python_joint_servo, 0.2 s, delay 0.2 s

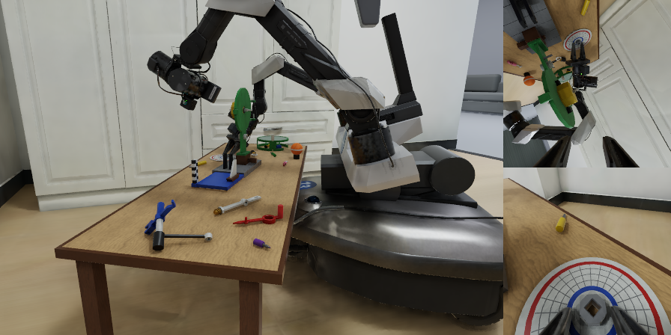R joints 2 136 -63 -35 31 -40, 458 -222 316, 45 55 -71, 78 -63 0, 37. L joints -11 117 -85 8 -76 -97, 412 103 582, -3 -99 -15, 90 -9 42, 30. Camera 76 1048 600, 21 -95 -25, -98 -21 0
right.servo_j([0.041, 2.367, -1.095, -0.610, 0.545, -0.697])
right.gripper.move(0.037)
left.servo_j([-0.183, 2.050, -1.476, 0.131, -1.333, -1.691])
left.gripper.move(0.030)

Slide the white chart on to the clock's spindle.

right.servo_j([0.047, 2.369, -1.106, -0.600, 0.537, -0.695])
right.gripper.move(0.000)
